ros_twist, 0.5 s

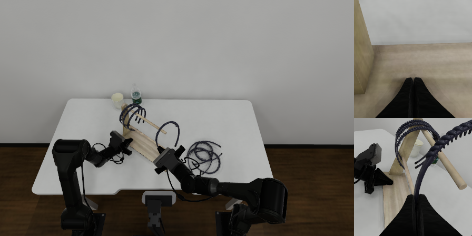R 255 -1 229, 77 54 -34, 63 -74 25, 3. L 413 184 21, 71 -54 -45, -61 -79 0, 0. Camera -104 -50 982, 57 -2 -82, -1 -100 2

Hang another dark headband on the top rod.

right_twist: {linear: {x: 0.037, y: 0.054, z: -0.037}, angular: {x: 0.02, y: -0.04, z: 0.03}}
right_gripper: {position: 0.000}
left_twist: {linear: {x: 0.000, y: 0.000, z: 0.000}, angular: {x: 0.01, y: -0.01, z: 0.00}}
left_gripper: {position: 0.000}
